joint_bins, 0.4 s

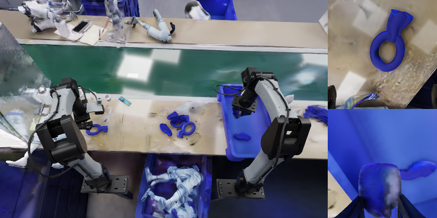R joints 0 105 91 -79 0 20, 329 -307 148, -4 1 -100, -33 -94 1, 35. L joints 23 97 75 -67 0 89, 280 430 114, 0 1 -100, -91 -40 -1, 97. Camera -107 48 922, 50 1 -87, 3 -100 1

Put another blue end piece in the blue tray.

105 133 115 146 128 105 0 128 128 128 128 128 128 253
